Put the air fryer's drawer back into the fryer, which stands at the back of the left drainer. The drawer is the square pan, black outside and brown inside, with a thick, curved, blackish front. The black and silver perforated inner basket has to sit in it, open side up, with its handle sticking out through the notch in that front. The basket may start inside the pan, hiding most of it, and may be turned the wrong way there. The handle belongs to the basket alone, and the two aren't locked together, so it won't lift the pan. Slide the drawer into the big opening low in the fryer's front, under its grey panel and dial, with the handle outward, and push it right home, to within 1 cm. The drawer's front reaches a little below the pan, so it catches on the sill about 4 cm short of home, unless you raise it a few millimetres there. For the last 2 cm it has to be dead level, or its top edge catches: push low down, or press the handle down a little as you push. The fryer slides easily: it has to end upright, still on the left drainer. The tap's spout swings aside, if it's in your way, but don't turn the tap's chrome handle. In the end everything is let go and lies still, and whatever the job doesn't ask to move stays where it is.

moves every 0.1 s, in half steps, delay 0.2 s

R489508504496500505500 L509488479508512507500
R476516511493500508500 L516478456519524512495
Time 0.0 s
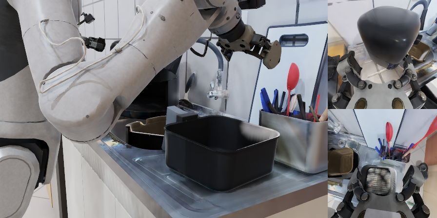C512 R559512440559559555569498428121e471524370 L440508601596527512513499401121e357528529

R469516515492500509500e509468463 L521472444525530516491e438454540
R469516515492500509500e514458453 L521474444523528517492e431444544
R471522510487500510500 L518480443523530519491
R470522512490500510500 L520478442523530519494
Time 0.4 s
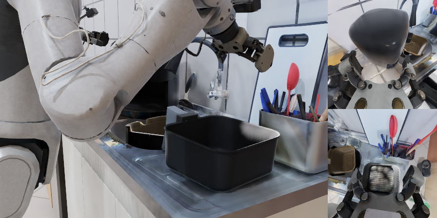C512 R555514442556564553569500427121e472522367 L443503593595532501497512401114e351523534

R469518515493500511500e519460468 L519476445523530517491
R469516515493500511500e522450462 L521474444523530517494e470436556
R470520508487498510500 L522478446523528517490e472430560
R469520511487498510500 L521484444524530518493
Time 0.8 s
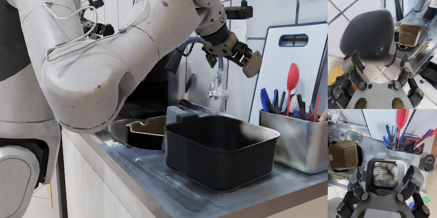C512 R549518445550571549568502427121e475516362 L447498582589544488474526407104e344513545

R471518514492500509500e526458481 L523490443523530517489
R471516514492500509500e527448478 L525494442523530517493
R472518507489500509495 L528502440522530515489
R472516511490500510495 L531508441522532515492
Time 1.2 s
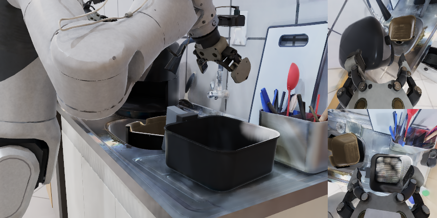C512 R543523447544578544568503426121e479509358 L452495571580557479453536419092e341500556

R473516513492500509500e529466498 L533522440522532515488
R476514514492500509500e529460495 L533530442522530515492
R486510503493500504500 L521522460514520508495e513450532
R485508506494500506500 L520528466512520509494e515444531
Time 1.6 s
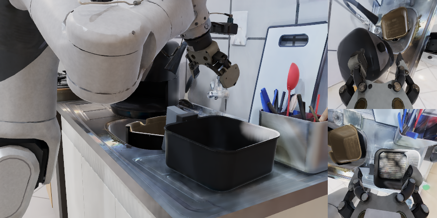C512 R537527450538584538567504426117e484503358 L459497559568568473434542438079e346489567

R479512507493500508500e521478504 L524544461516524512495
R484508509497500506500e520470498 L517534469512518509500
R489508504494500506500 L515538473515518510495
R483512507492500507500 L521550468518524511495e539350528
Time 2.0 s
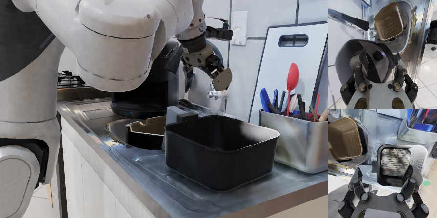C512 R533529451533588535567504426117e488500358 L463504551559575470423543453072e350476573

R485508511496500505500 L510542478513520511500
R485508511497500506500e519478505 L503550489514520513495
R482510508494500510500e523474508 L512562484516522512495
R489508501494500506500 L504558486514520513500
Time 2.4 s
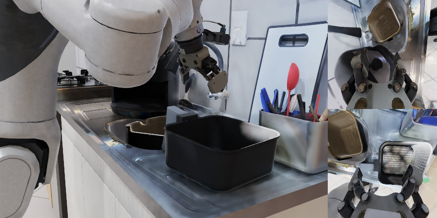C512 R530531453529590531566504425117e491498360 L467511546551580469415542468067e357455577

R490506506496502505500 L503558485514520513500
R483512510493502508500 L510564485516522512500
R484510512495500507500e520482511 L505556485513520511500
R487506510494500506500e519478510 L505558485512520509500
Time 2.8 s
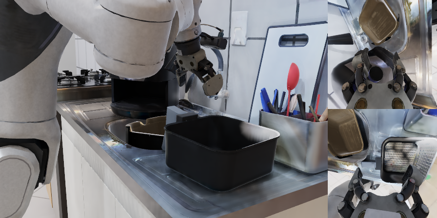C512 R527533453525593527565505425117e494495362 L469522543541587472409539486063e371438578

R487508505492500507500 L512564484515524510500
R490506506496500505500 L507556484510520510500
R486508508497500506500 L509556483512522509500
R482510508494500510500e519478512 L512564484515524510500
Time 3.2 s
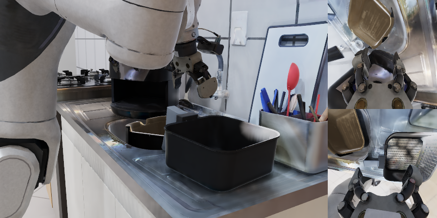C512 R524535455520595523565505424117e497493365 L471534540531592475406533503063e388433577

R486508508495500507500 L509554483512520509500
R491506508496500505500 L509556483512520509500
R484508509495502507500 L512564481515524510500
R485508506495500507500e517478513 L509554483512520509500
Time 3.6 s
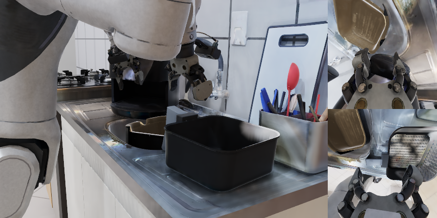C512 R521537456515597520565506424117e500490367 L473545537522595479406526520063e403433574

R488506507494500506500 L509552483511520507500
R490508506494502506500 L513554486512522509500
R486508508494500506500 L509554483510520510500
R491504505 L506532490507512505500
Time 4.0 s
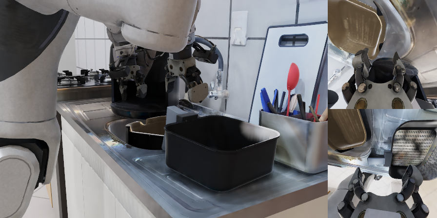C512 R518539458510598516564506423117e503488369 L475556534514598486409518536063e417436570

R496502505498500504500 L502526492505510504500
R493504504e509478504 L506526494506510503500
R493504504498500504500e509474504 L505526493506510503500
R498502501 L505522493505508504500
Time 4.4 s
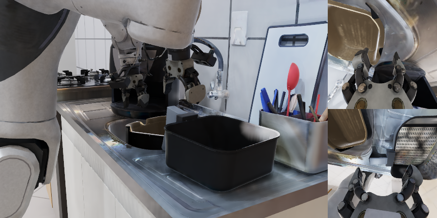C512 R516541459506599514563507423117e504486372 L476563532509599490412512546063e426440566

R501502502 L504518495504506502500
R497502502498500501500 L504514495504506502500
R497502502e506476503 L501514495504506502500
R497502502499500503500e508470502 L502514496
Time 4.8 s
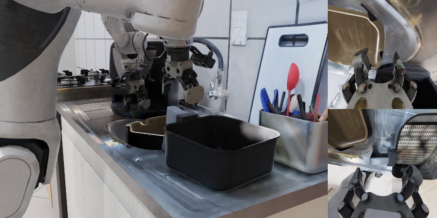C512 R515541459505599513563506423117e506483372 L477567531506600493414509550063e431442563

R502500499 L502514496501504502500
R503500498 L502510496503504501500
L501506497
Re504488502
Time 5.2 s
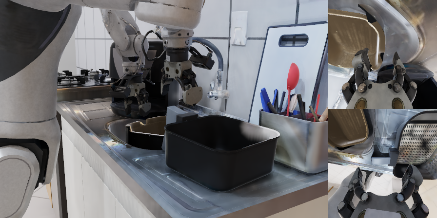C512 R514542460504599512563507423117e507480373 L477569530505600495416507553063e433444562

Re504488502
hold
hold
hold
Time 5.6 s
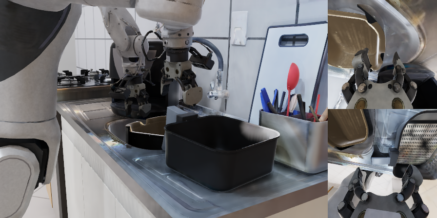C512 R514542459504599512563507423117e507479373 L477570530505600495416507554063e434444562

hold
hold
hold
hold
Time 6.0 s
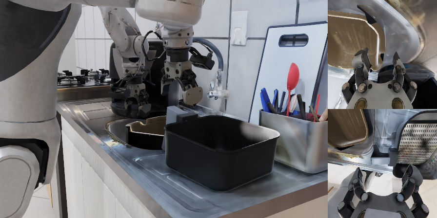C512 R514542459504599512563507423117e507479373 L477570530505600495416506554063e434445561

R504522500497500502500 L502530499498502501500
R510542497495502503500 L502556499
R508544498495500503500 L497556499498502501500
R502534499497500502495 L497546499
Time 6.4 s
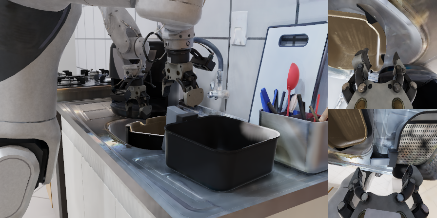C512 R515544459504599511563506422117e507479373 L478573530505600495416507554063e435447561

R499528503498500501495e505494509 L500540500
R498526504e504492507 L499536498
R501518502 L499530498e518512483
R501508502 L500518500e517500481
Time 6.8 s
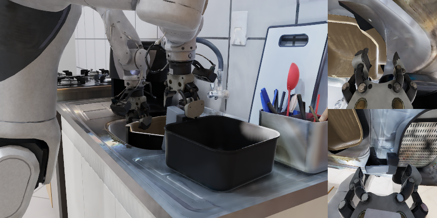C512 R516551459502600509562506422112e508480375 L478582530504600494417507555063e438454560

R499510503 L498514504502502499494
R498516504 L502512503502500499494
R497518502 L501514502
R497516502 L500514500
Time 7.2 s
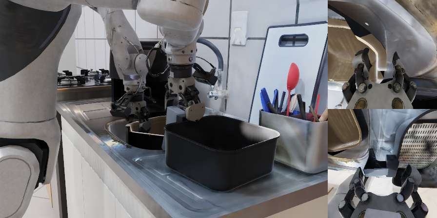C512 R516553459503600509562505422112e508480375 L478586529505600494417507555060e441455557

R499514503e503494505 L498514501e513500483
R498514504e503494505 L498514501e516498479
R501510502 L500510504
R500506500 L502504503
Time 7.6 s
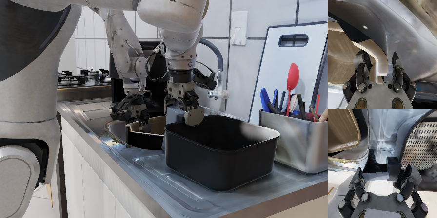C512 R516556460502600509562506422112e508480376 L478589529505600494417507555058e442457556

R500504500
R500504500
R500504500
R500504500
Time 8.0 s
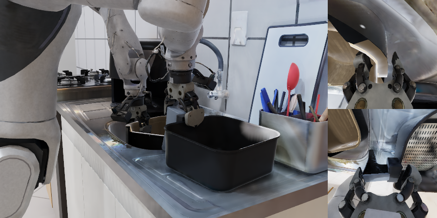C512 R516556460503600509562506422112e508480376 L478590529505600495417507555058e443457554

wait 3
R499502498500500500460 L500500500500500500460
R499502498500500500460 L500500500500500500460
R501502497500500500460 L500500500500500500460
R501502497500500500460 L500500500500500500469
R499502498500500500460 L500500500500500500469
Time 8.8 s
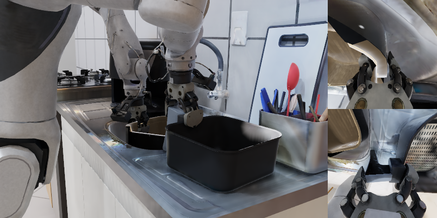C512 R516556460503600509563506422102e509480377 L478590529505600495417507555032e443457554

L500500500500500500469
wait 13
R498496497 L499494498
R498490497 L499486498
R496478493 L499476498
R494468494 L504468500499502498490
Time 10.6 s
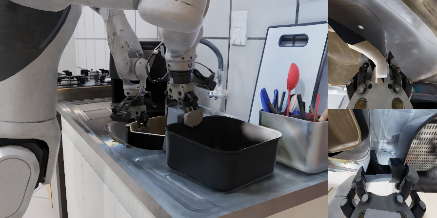C512 R516556460502600509563506422102e508480376 L477589529504600495417507555032e443456554

R497458495 L510460501e498460492
R497456495 L514454501501504497490e497456490
R497454495 L514454504502506496490
R495454496 L514454501501504497490
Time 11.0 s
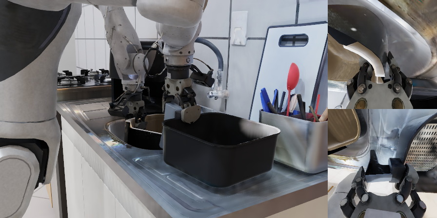C512 R514552457501600508563505422101e508478374 L476584528503600493417506556031e442451554

R500466500e498476492 L512468500
R503480505e501482497 L513484502
R506490503 L511492503
R503490505 L510494501
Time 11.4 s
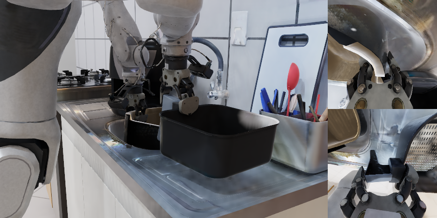C512 R512547456501600508562506422101e507475372 L476578528503600494419506558031e441446553

R503490505 L510494501
R503490505 L511494503
R502494503 L508494502
R501496502 L506496503
